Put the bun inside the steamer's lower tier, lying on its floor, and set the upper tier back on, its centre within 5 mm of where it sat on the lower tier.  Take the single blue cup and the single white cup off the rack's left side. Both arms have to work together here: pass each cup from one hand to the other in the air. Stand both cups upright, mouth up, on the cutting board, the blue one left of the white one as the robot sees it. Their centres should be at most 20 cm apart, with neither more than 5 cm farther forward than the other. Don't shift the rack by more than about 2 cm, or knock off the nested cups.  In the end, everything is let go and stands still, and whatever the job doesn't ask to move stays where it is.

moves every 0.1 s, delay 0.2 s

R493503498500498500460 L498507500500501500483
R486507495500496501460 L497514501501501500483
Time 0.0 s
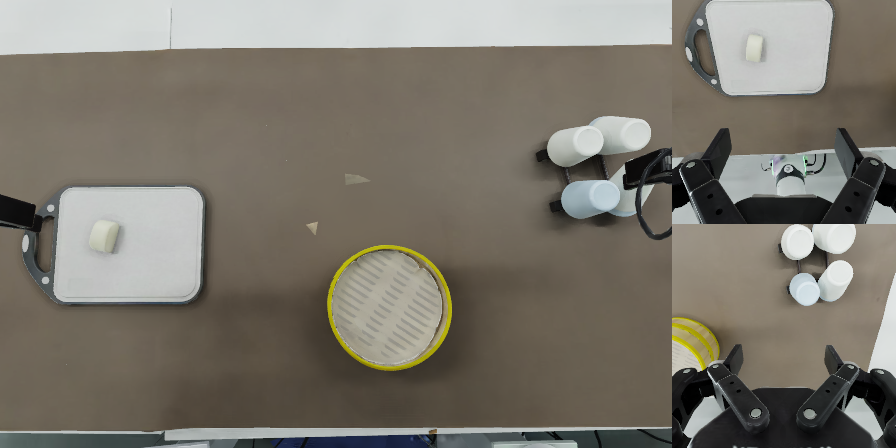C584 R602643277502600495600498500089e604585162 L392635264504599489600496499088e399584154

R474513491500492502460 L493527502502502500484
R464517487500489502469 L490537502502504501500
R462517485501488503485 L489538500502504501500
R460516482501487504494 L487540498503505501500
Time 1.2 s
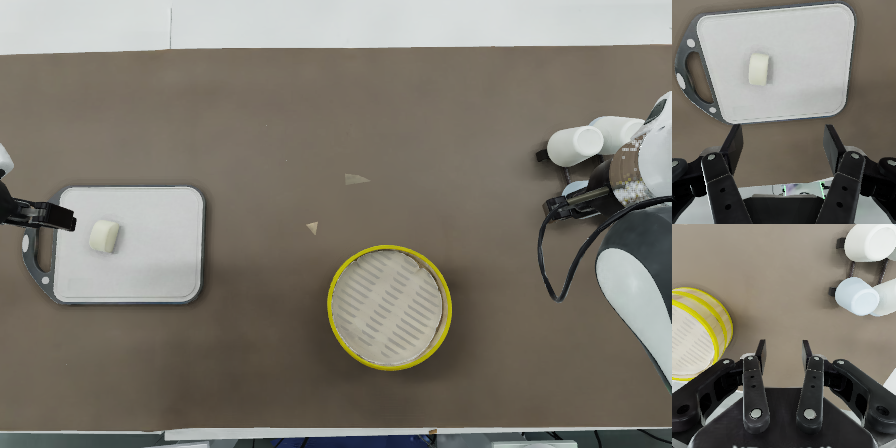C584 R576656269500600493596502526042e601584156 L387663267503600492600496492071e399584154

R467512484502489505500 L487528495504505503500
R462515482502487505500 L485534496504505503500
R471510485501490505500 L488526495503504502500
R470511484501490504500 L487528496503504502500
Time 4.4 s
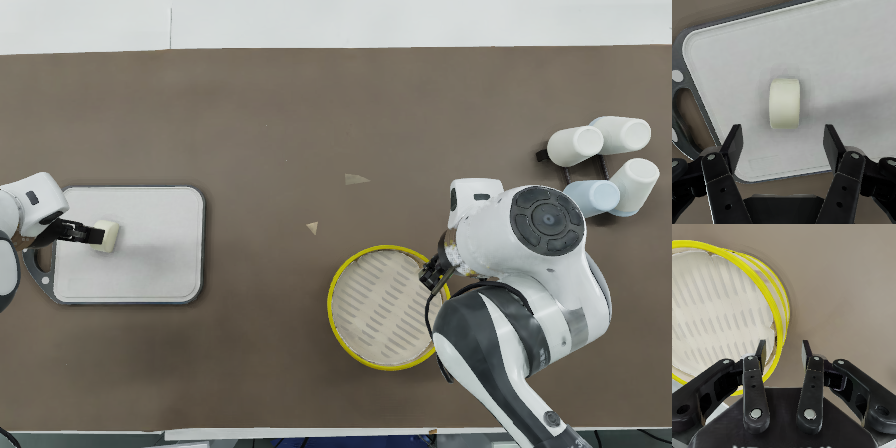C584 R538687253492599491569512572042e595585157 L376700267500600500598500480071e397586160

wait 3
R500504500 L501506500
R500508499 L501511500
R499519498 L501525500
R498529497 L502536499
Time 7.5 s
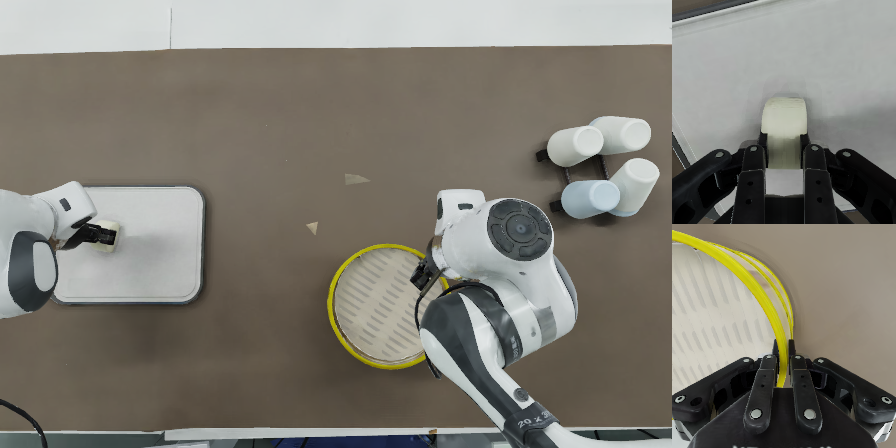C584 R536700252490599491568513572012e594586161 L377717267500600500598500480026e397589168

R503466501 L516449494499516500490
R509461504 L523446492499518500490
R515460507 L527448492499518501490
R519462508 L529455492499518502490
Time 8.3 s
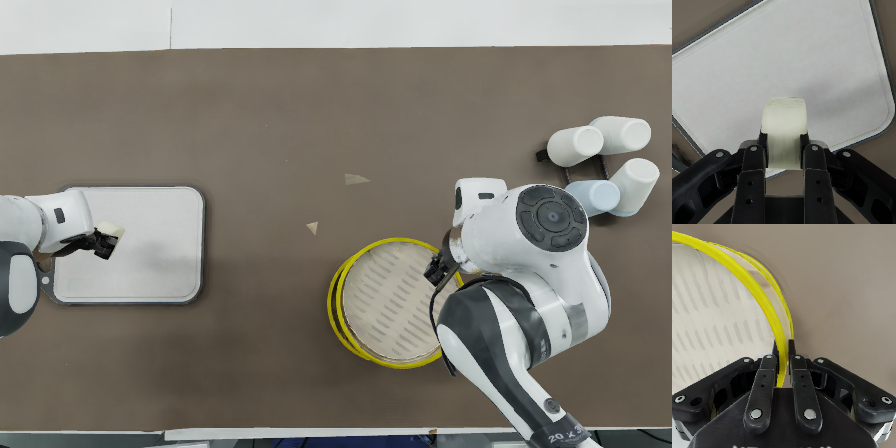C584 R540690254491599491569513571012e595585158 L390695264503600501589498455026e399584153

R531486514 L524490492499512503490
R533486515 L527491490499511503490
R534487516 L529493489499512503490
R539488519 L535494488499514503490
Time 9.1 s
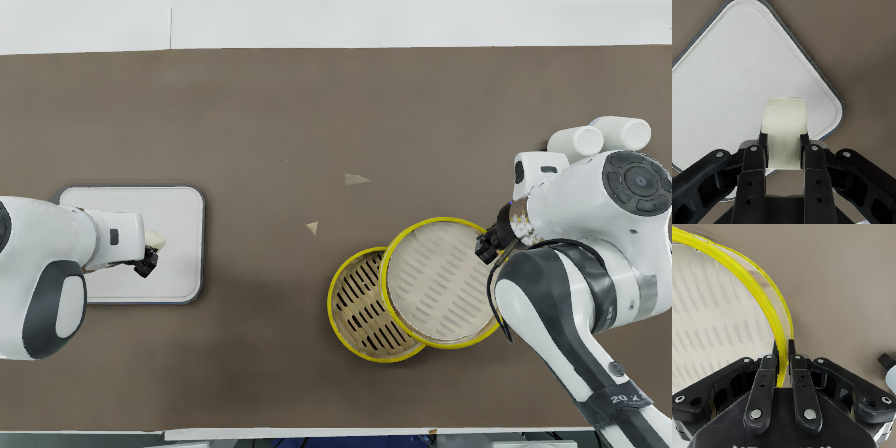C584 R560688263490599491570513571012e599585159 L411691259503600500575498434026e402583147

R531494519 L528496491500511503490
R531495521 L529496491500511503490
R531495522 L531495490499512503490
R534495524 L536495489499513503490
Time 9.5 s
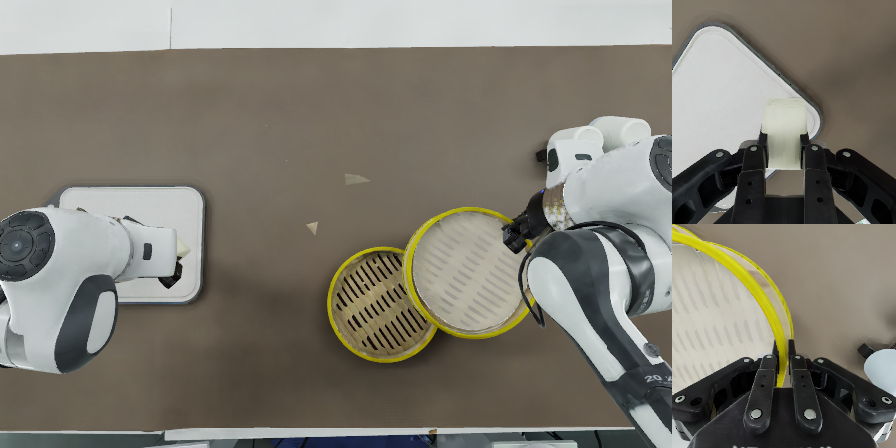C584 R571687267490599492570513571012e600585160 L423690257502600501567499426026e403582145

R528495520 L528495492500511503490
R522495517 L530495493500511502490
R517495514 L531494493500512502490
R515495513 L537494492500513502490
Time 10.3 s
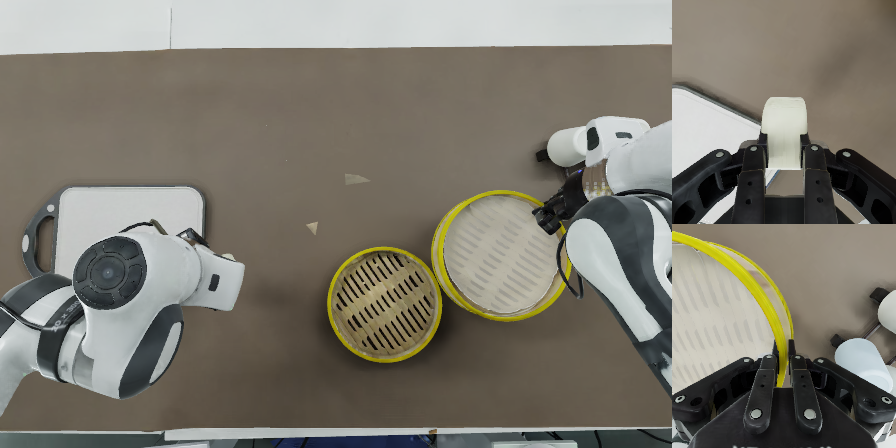C584 R583687274490599492570513571012e602586164 L445689250501600500548500412026e406582143

R502494505 L532493497499510501490
R502495505 L534494498499511501490
R501497504 L536495499499512501490
R501499502 L543496498499513501490
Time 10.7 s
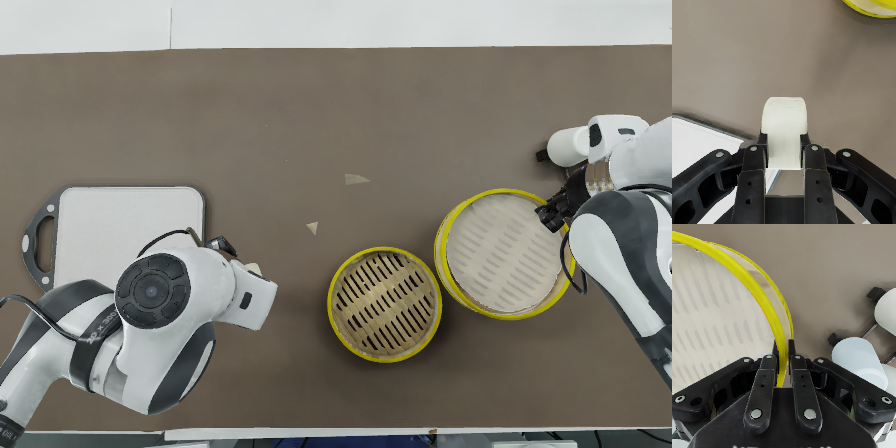C584 R584686275491599491569513571012e602587165 L456688246501600501537500407026e407582143

L536498500498510501490
L536500501498509502490
L533502504498509502490
L531502505498509502490
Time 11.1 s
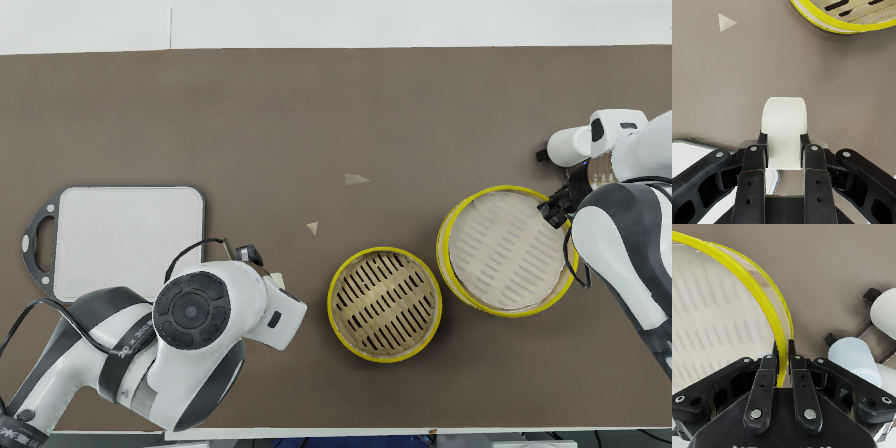C584 R585686276491599490569513572012e602587167 L466686243501600502526501403026e408582143

L528502506498508502490
L524502507499507502490
L519502509499505502490
L515502509499504502490
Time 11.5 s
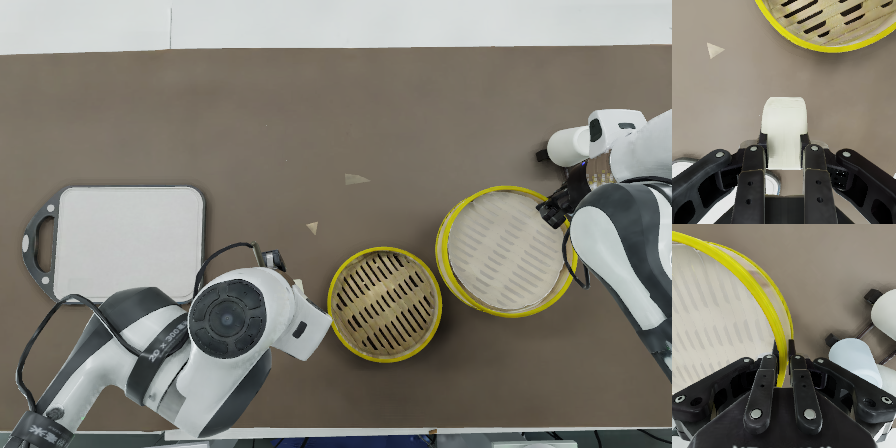C584 R584686276491599490568513572012e602587167 L474685241502600501518501402026e410583144

L513502509499504502490
L513502509499504502490
L513503509499504502490
L514503509499503502490
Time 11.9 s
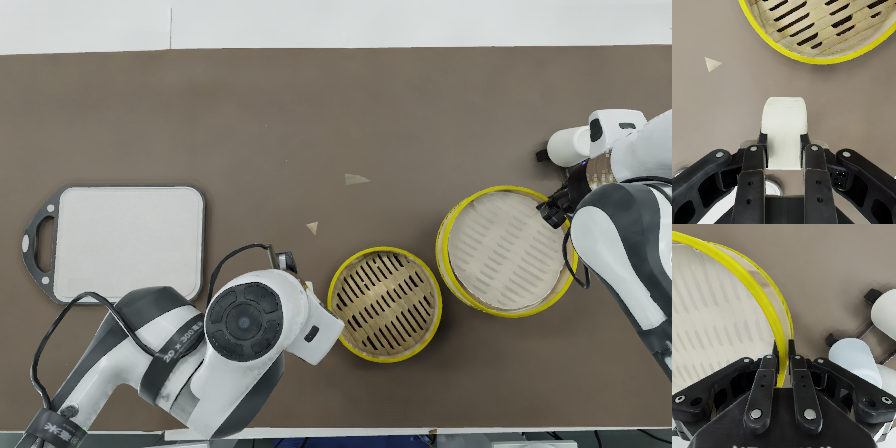C584 R584686276491599490568513572012e602587167 L478685240502600501515501401026e411583145

L513503509499503503490
L510503510499502503490
L507503510499502503490
L504503511
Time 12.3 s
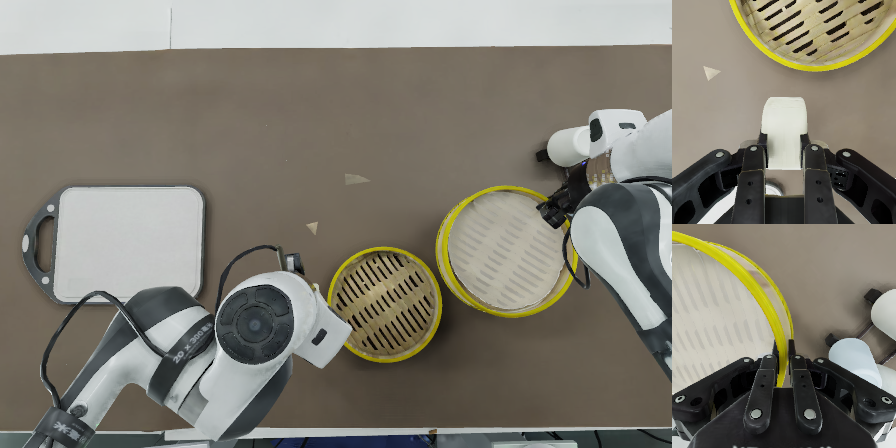C584 R584686276491599490568513572012e602587167 L481685239502600501512500401026e411583146

L503503511
L503503511
L503503512
L504503511
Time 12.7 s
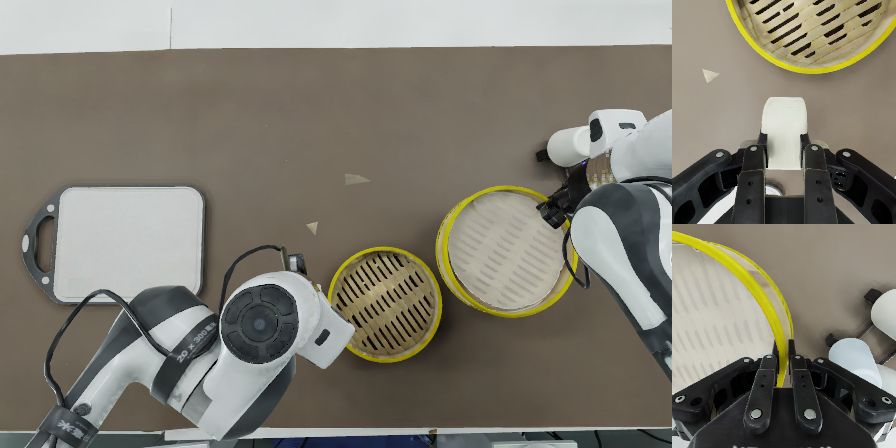C584 R584686276491599490568513572012e602587167 L481685239502600500511500401026e412583147

L504502508
L502501505
hold
L498498499
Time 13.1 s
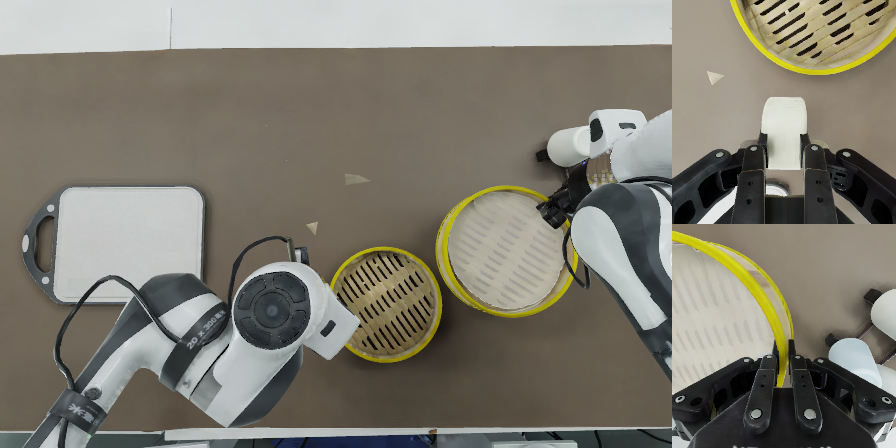C584 R584686276491599490568513572012e602587167 L482686242500600500509500400026e413584150

L498498498
L498498498
L498498498
L498498498
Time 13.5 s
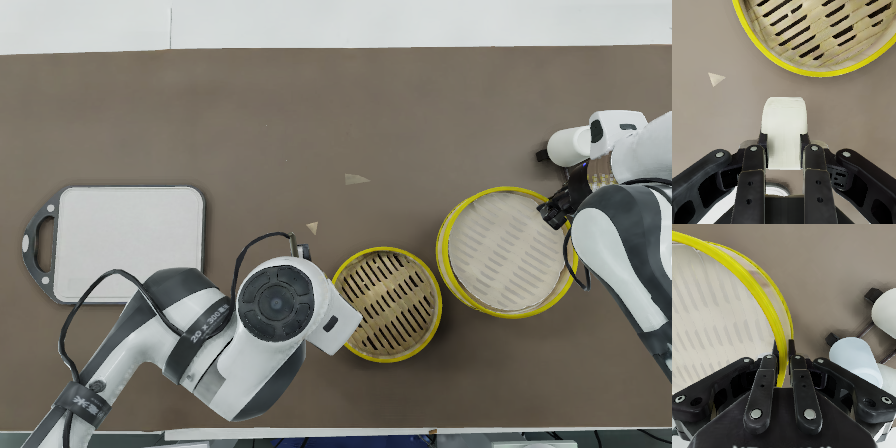C584 R584686275491599490568513572012e602587166 L483686243500600499510499400026e413585151

L498498498
L498498498
L498498498
L498498498
L498499498
L498500497
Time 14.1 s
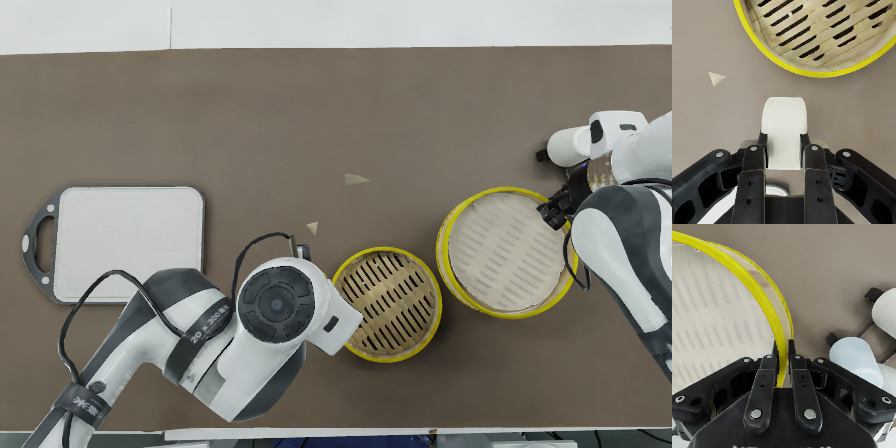C584 R584686275491599490568513572012e602587166 L483686243500600500510500401026e413584151

L498501498
L498502498
hold
hold
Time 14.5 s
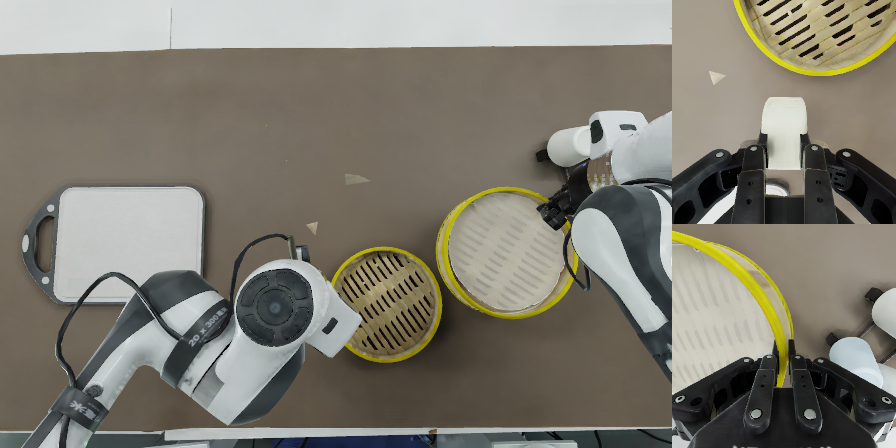C584 R584686275491599490568513572012e602587166 L482685242500600500510500401026e413584151

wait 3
L508501499
L516503498
L530506494
L541509493
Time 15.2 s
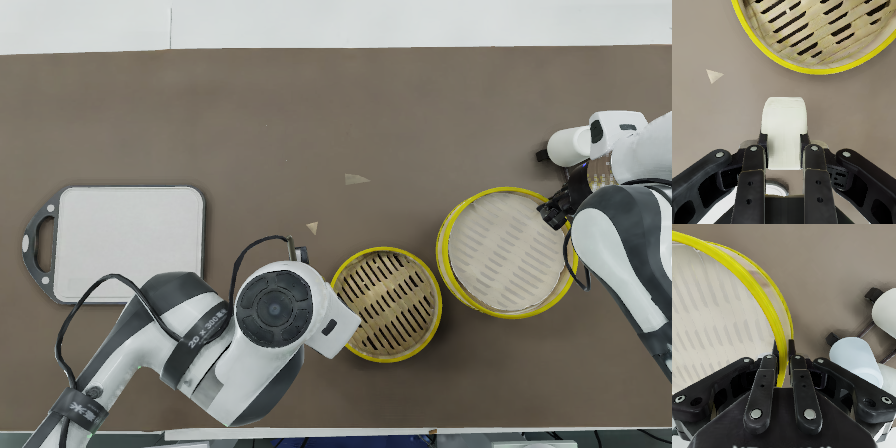C584 R584686275491599490568513572012e602587166 L482686241499600500511500401026e413584150

L545511494
L549516496
L552519499
L553520501
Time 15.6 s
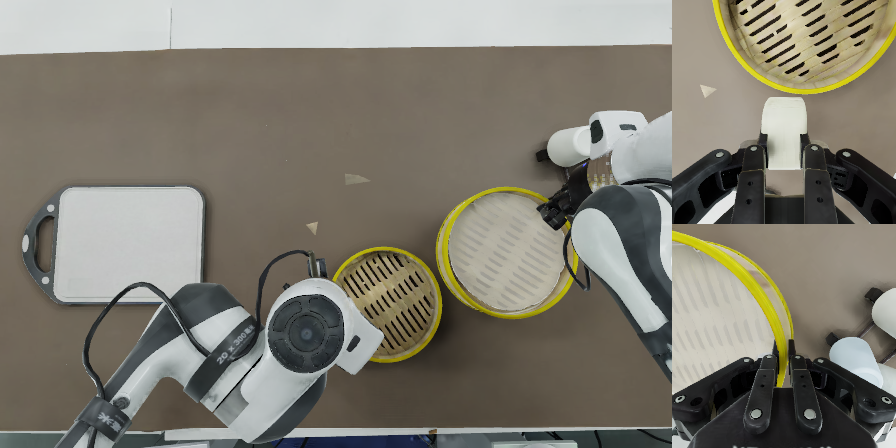C584 R584686275491599490568513572012e602587166 L490686237499600501511501401026e415585151

L553527501
L551532501
L545532502
L536539504
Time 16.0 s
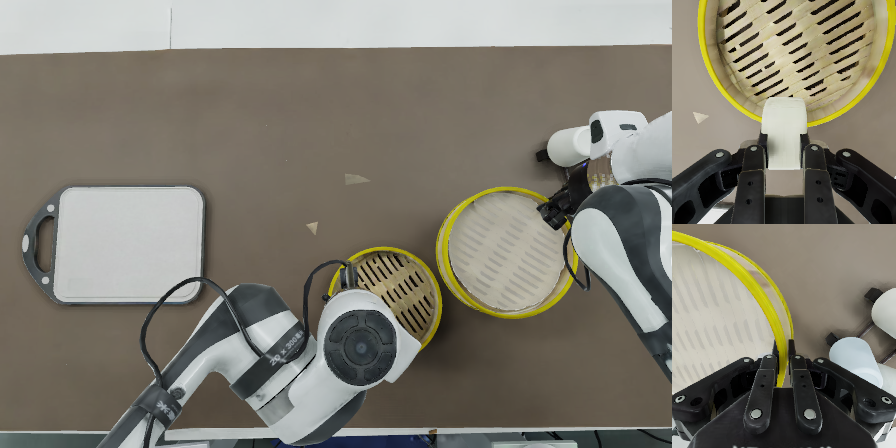C584 R584686275491599490568513572012e602587166 L503691234499600502510502401026e419587156

L530544505
L523540506
L518541506
L515542506
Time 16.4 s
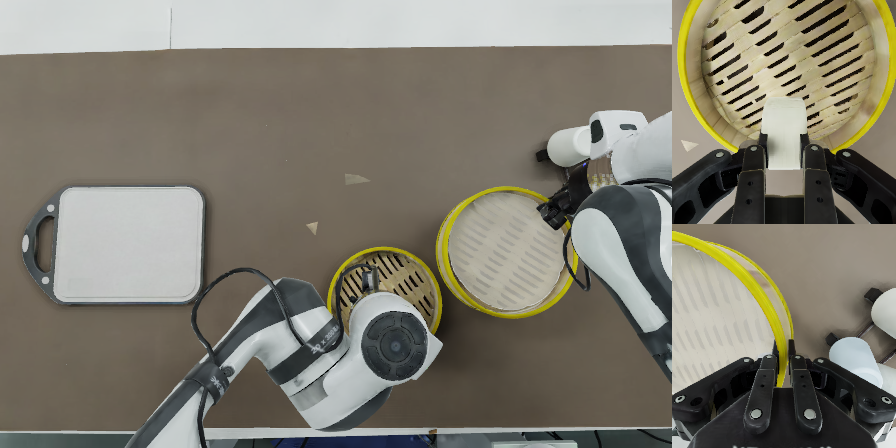C584 R584686275491599491569513572012e602587166 L510701233499600501510501401026e424590162

L512535506
L510528505
L509519504
L508512504
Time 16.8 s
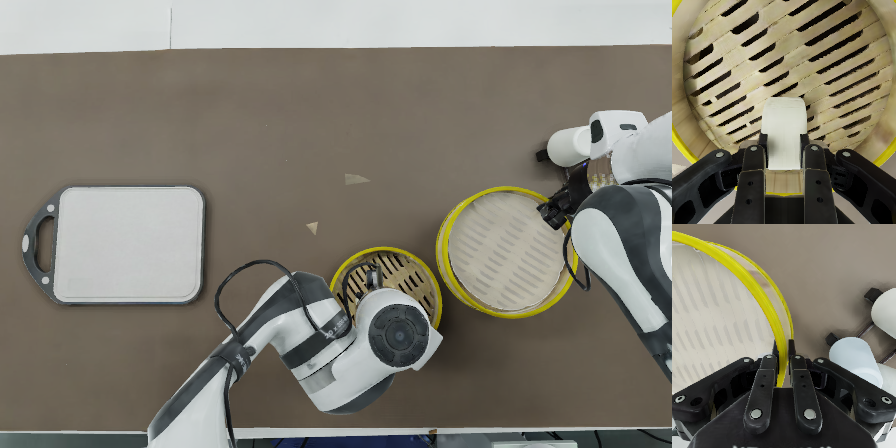C584 R584686275491599491569513572012e602587166 L513710233499600501510501401026e427593167

L507508504
L507507505
L507507505500499499526
L506507504499499499526
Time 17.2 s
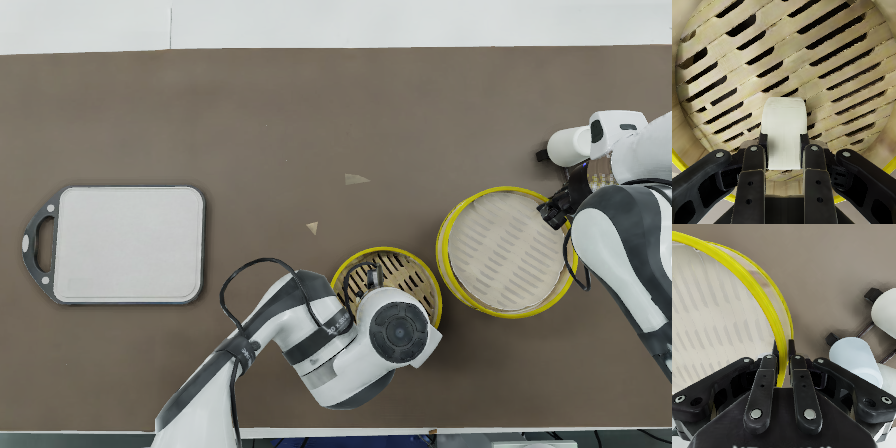C584 R584686275491599491569513572012e602587166 L513713233499600500510500400026e428594168

L506506504499499499526
L505503503499500500519
L503501503500500500507
L501499501
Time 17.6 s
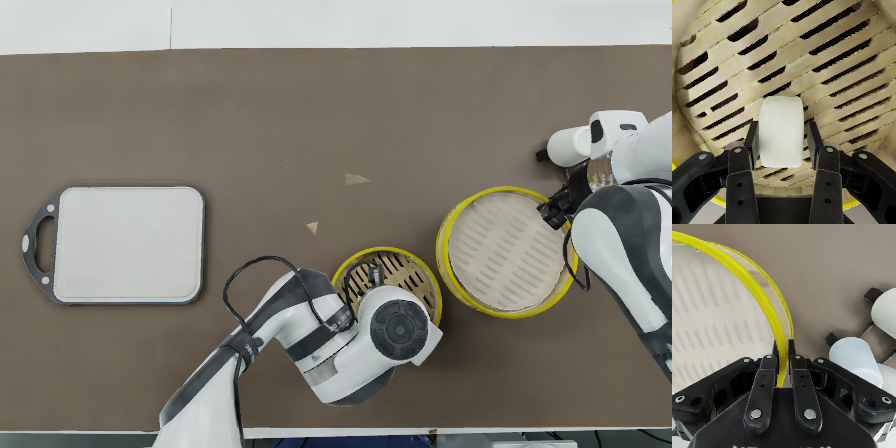C584 R584686275491599491569513572012e602587166 L514714234500600500511500401048e429595169

hold
L499498498
L499498498
L498498498
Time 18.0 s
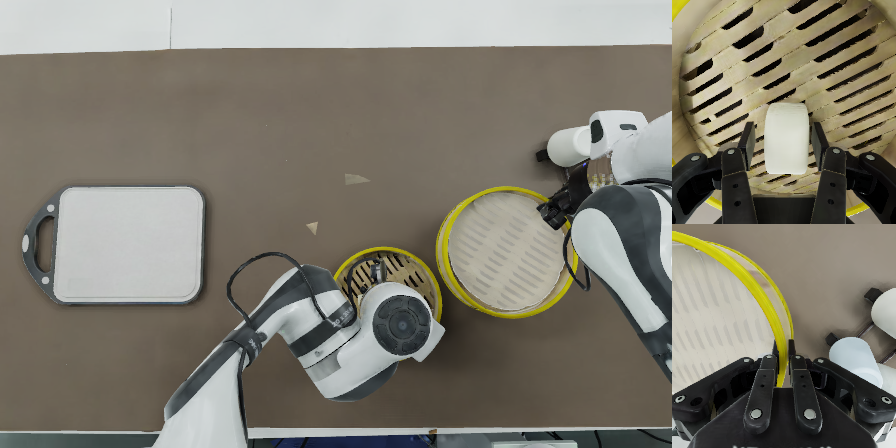C584 R584686275491599491569513572012e602587166 L515715235500600500511500401052e429596170

L498498498
L498498498
L498490499
L498481499
L497467499500500499500
L496455499
L495453497500500498500
R493501498 L494450496499500492500
R487502495 L493449495499500487500
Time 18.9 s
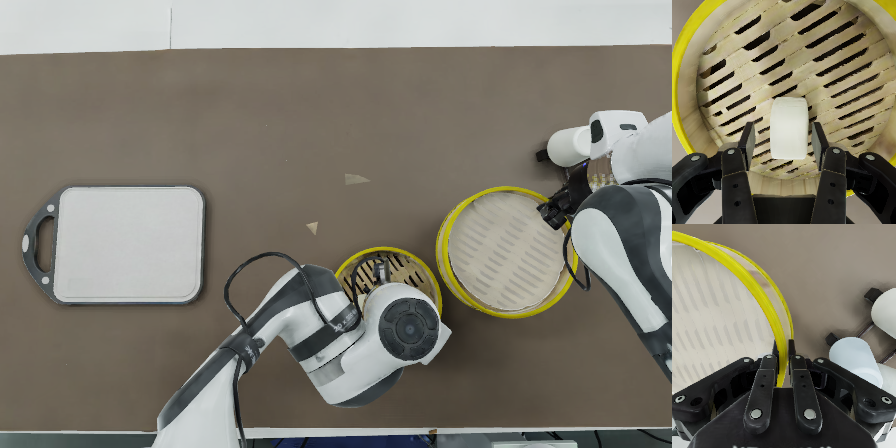C584 R584686275491599491569513572012e602587166 L516707236499600502511502401052e428594168

R487502494 L491463495499501488500
R477502489500500501490 L487469496500501486500
R469502483 L487475496501502482500
R467501482499500502490 L488479496501502482500
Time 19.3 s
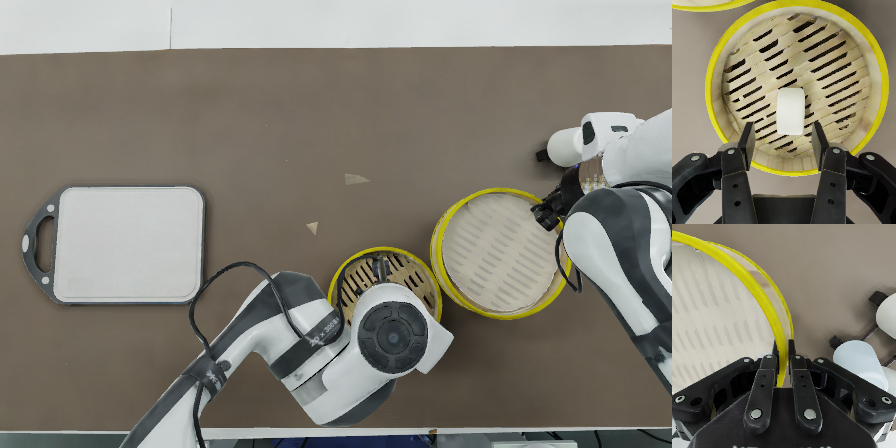C584 R581686275491599490569513572011e601587166 L516693237508600502512501401052e423590162

R462500478 L485479498502501481500
R460499476 L484478499503501481500
R461498475499501503490 L484478500503501481500
R459498473499501503490 L481478502504501481500
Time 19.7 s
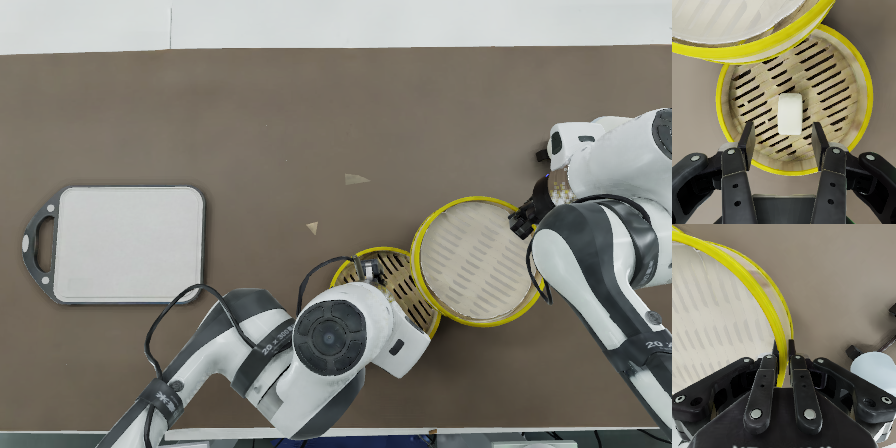C584 R571688271492599489568513572011e600587165 L515687237525597502512499401052e418586155

R457498473499501504490 L480477505504500481500
R458498474499501504490 L480478506504500482500
R456499474499501505490 L479479507504500481493
R456499474499501505490 L479479508505499481493
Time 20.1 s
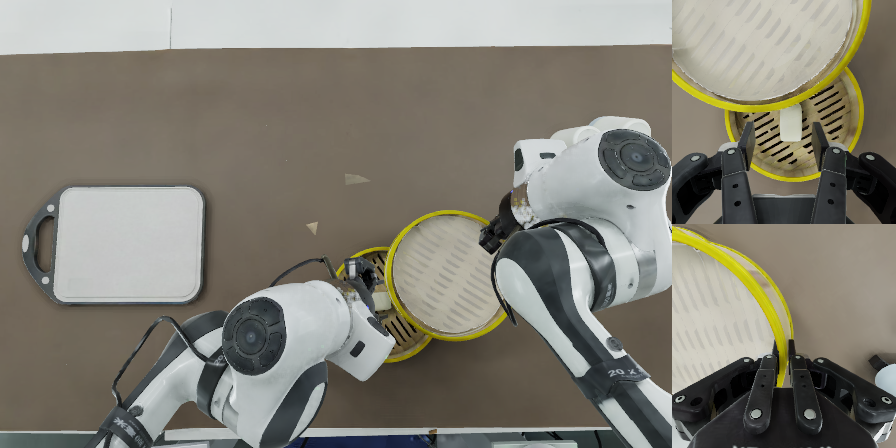C584 R559689265493599488568514572011e598586163 L513680238543590503511498401052e414584149

R458499475499501505490 L479481509505499482493
R458503475499502505490 L477480511505499480500
R458507475499502505490 L475478513505499477500
R468506479499502504490 L478482510505499482500
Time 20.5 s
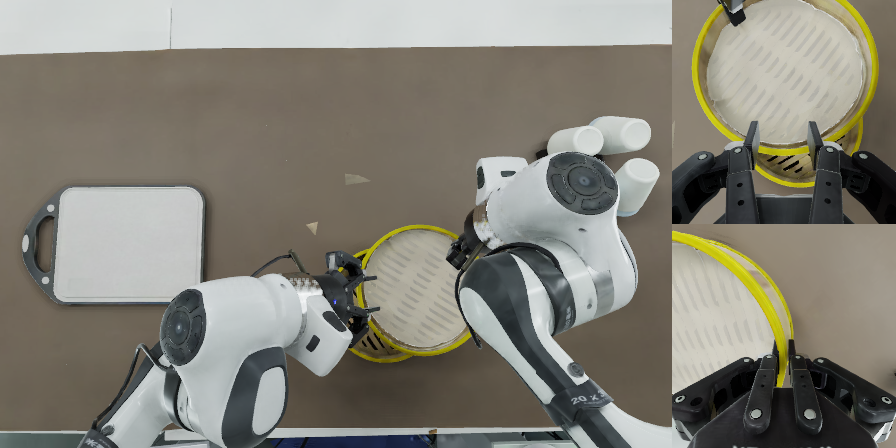C584 R547690259492599488567515572011e596586162 L510675241559580504510497401044e411583145

R476512483498501504490 L476482510504499481500
R483517487498501504490 L477479512504499478500
R488518492498502504490 L474477516505499474500
R491517495498502504490 L469478520505499472500
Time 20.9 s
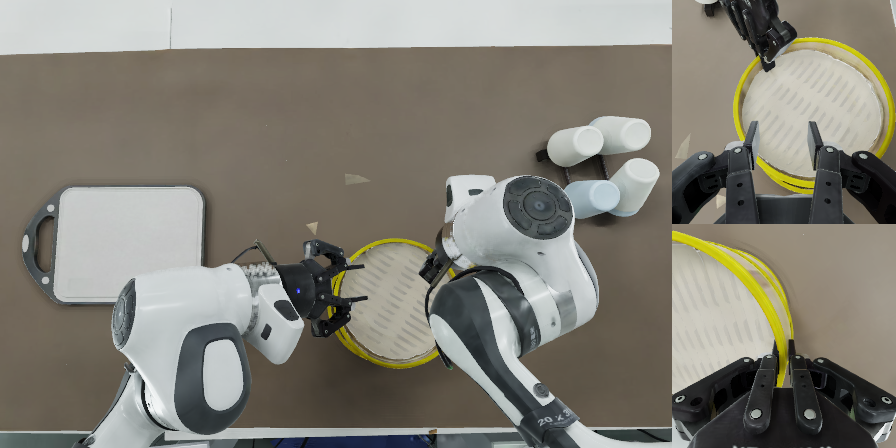C584 R538693254491599487567515573011e594586161 L505670245574567506510498401044e408583143

R492512497498502504490 L468478522506499472500
R492507499498502504490 L468479524506498472500
R492503499498502504490 L470481526506497472500
R492501499499502504490 L474485527505497475500
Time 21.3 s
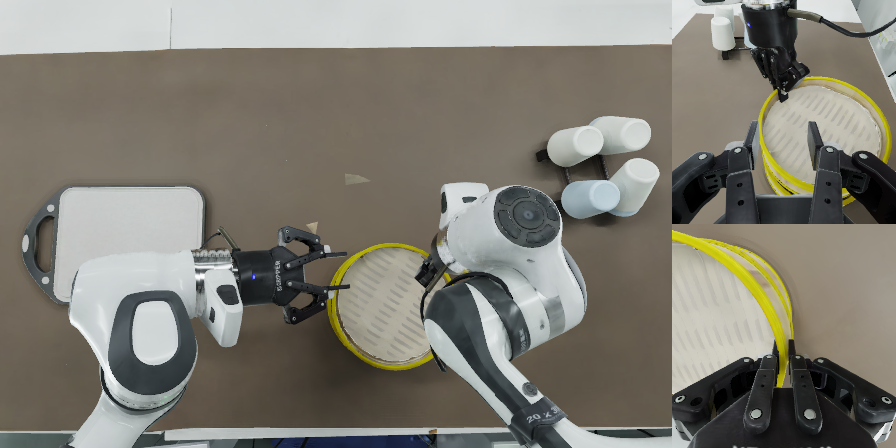C584 R537698252491599487567515572011e594586162 L498664250589545507509497400044e406583145

R492500499499502504490 L479491525505497480500
R492501499498501504490 L482493524505497483500
R494501498498501503490 L486492523505496485500
R496501499 L487491523504496486500
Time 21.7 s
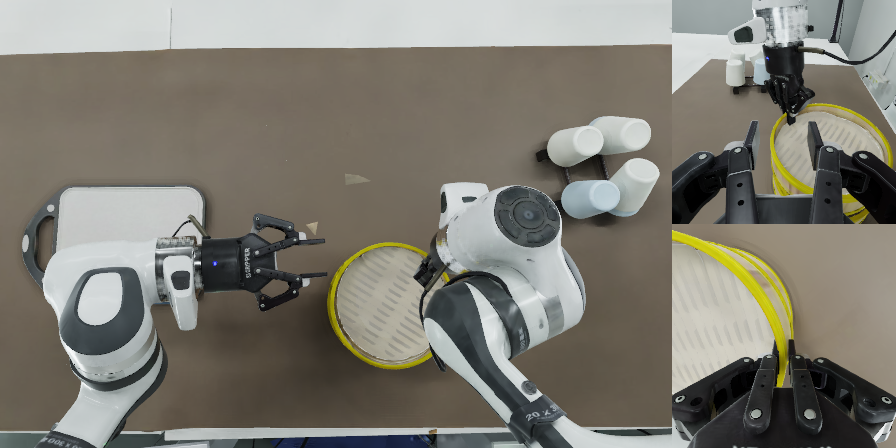C584 R536698252490599487568516572011e594586162 L491659255597523507508497400044e404583149

R498501500 L488492522504496488500
L488493522504496489500
L490495520505496492500
L490495520505496492500
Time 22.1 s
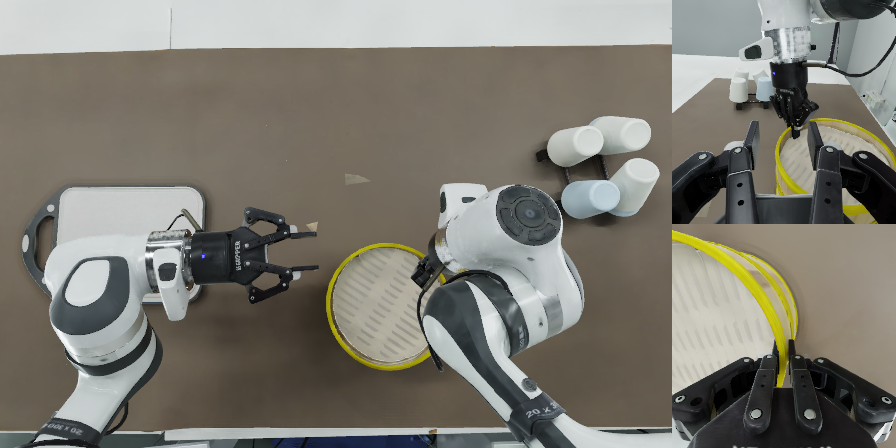C584 R535698252488598486569519570011e594586162 L488657257599512507507496400044e405584153

L490494520505496492500
L489494520504495491500
L490496519504495493500
L492498517504495495500
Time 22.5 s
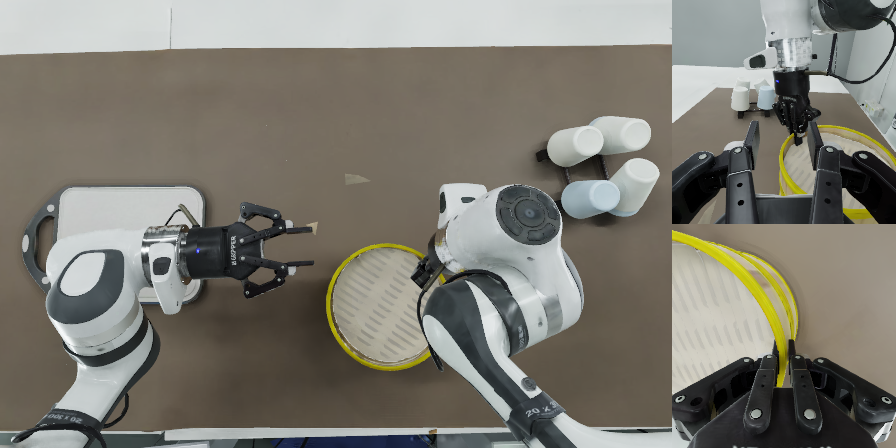C584 R535698252488598486568519571011e594586162 L487656259600506506507496400044e405585156

L493498515504495496500
L494497514504495496500
L494497514504495496500
L494497514504495497500
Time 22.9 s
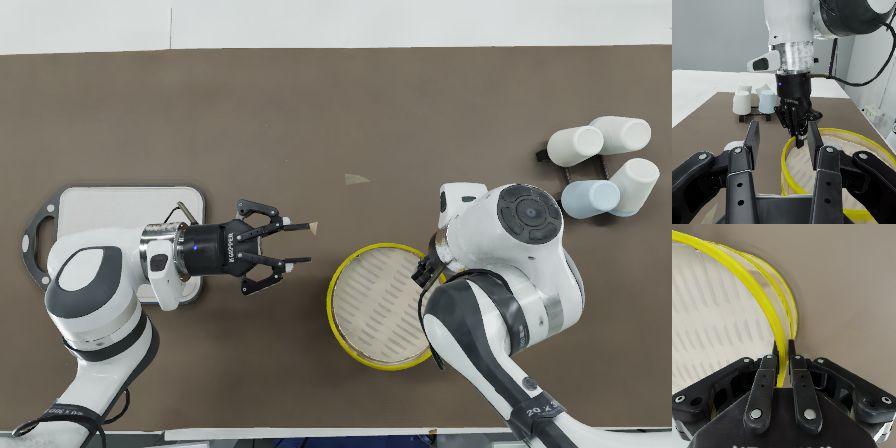C584 R535698252487598486568519571011e594586162 L486656260600503507507496400044e405585158

L494499511504497498500
L496500507503498499500
L498500504
L500500502
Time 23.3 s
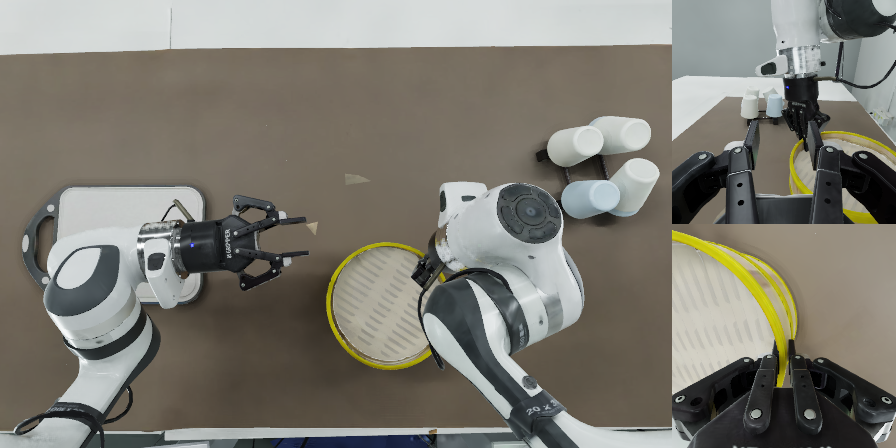C584 R535698252487598486568519571011e594586162 L485655262599501510510499401044e405585158

hold
hold
hold
hold
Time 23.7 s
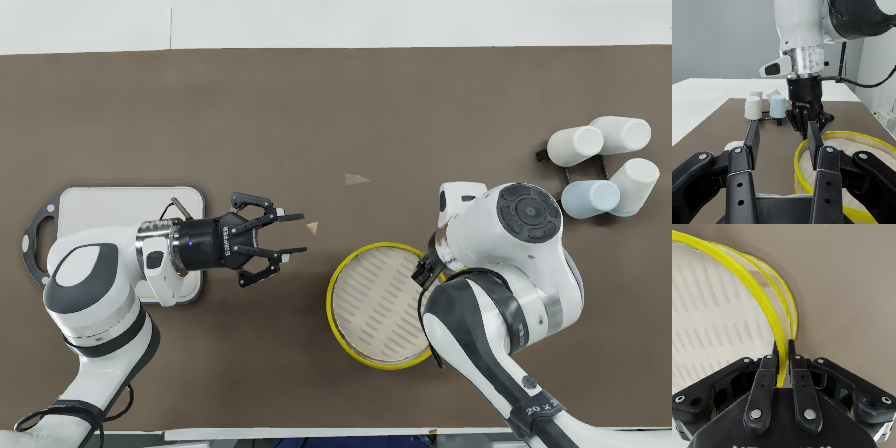C584 R535698252487598486568519571011e594586163 L484656263599500511511500401044e405586159

R500501499
R501503499
R501505499
R501507499
R500506500
R500504500
R500503500501500500525
R500501501501500500525
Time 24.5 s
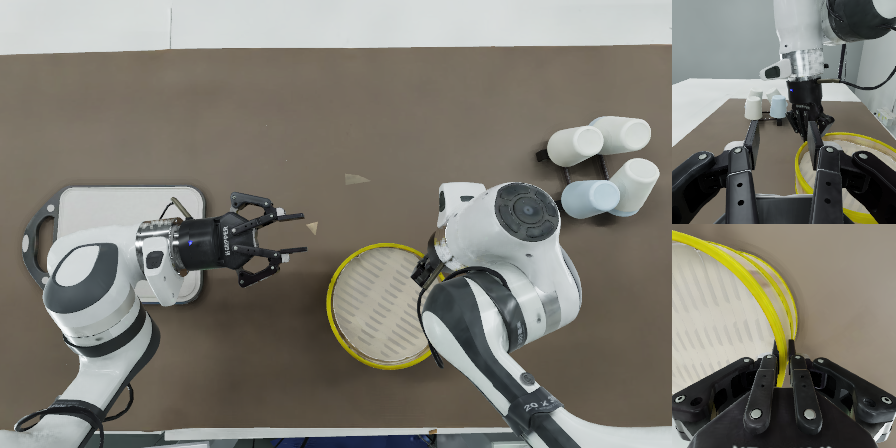C584 R535700252488598485568519571011e593587163 L484655263599500511511500401044e405586159

R500501501501500500525
R501501501501500500516
R501502500
R501503500
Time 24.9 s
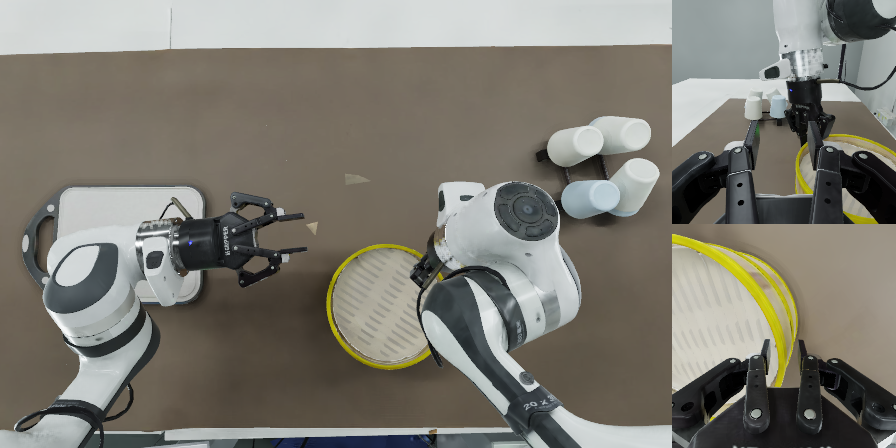C584 R535699252487598485568519571035e593587163 L484655263599500511511500401044e405586159

R501503500
R501503499
R501503499
R501503499
R501502499
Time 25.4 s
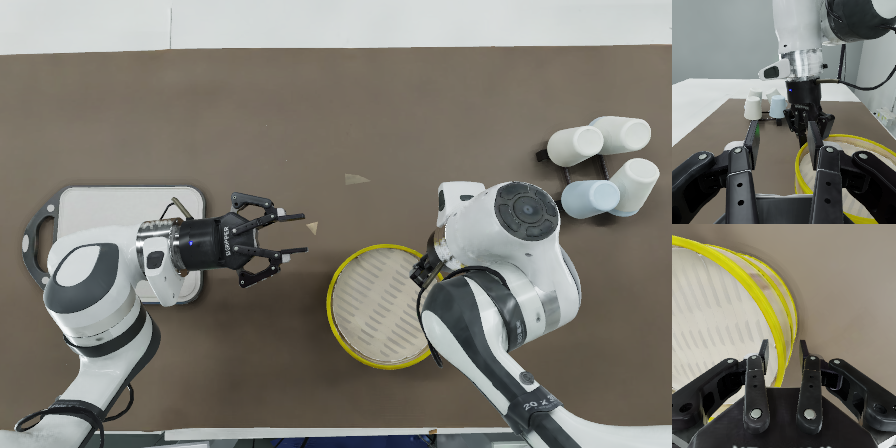C584 R535699252487598486568519571036e593587163 L485655263599500511511500401044e405586159

hold
hold
hold
hold
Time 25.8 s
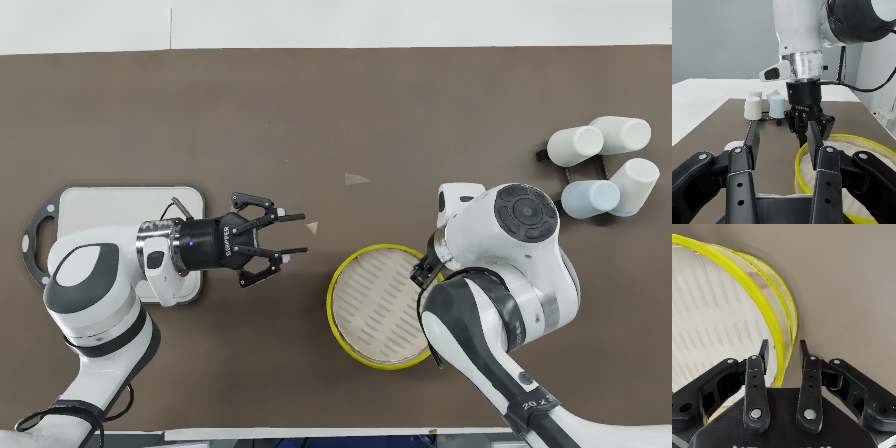C584 R535700252487598486568519571036e593587163 L485655263599500511511500401044e405586159

hold
R502491501
R503483502
R507464505501497500500
R511446506501495500500
R525439508501490499540
R537440511502486498540
R547456513502484498540
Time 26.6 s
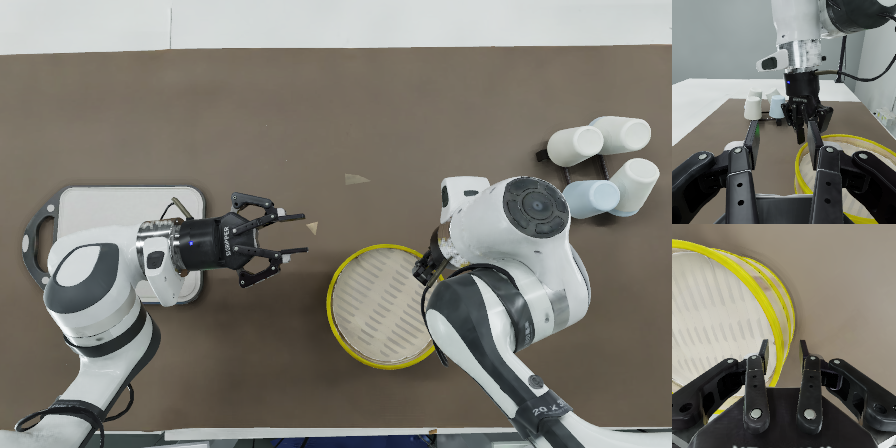C584 R536693254487598487565519573036e594586162 L485655263599500511511500401044e405586159

R553472514502484497540
R555485514502485496527
R555491513502485495515
R554492513502485495500
